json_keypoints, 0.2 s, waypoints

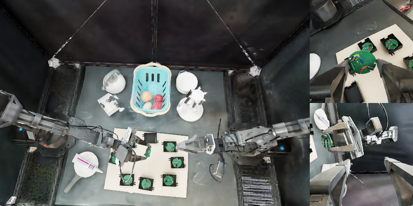R -65 -109 290, -18 98 -9, 4 10 99, 54. L -76 11 177, -16 -87 -46, -90 33 -30, 43. Camera -149 -20 959, 34 1 -94, 4 -100 1
{"right": {"points": [-43.3, -227.0, 300.5, -66.0, -113.0, 253.0, -63.3, -105.8, 326.5]}, "left": {"points": [-56.5, 115.4, 232.4, -104.3, 20.9, 167.8, -47.9, 0.4, 186.9]}}

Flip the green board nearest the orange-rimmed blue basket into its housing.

{"right": {"points": [-40.8, -231.4, 299.1, -63.4, -118.5, 249.2, -61.1, -109.7, 322.3]}, "left": {"points": [-40.2, 91.5, 240.2, -74.7, 17.0, 149.0, -32.3, -6.5, 166.7]}}
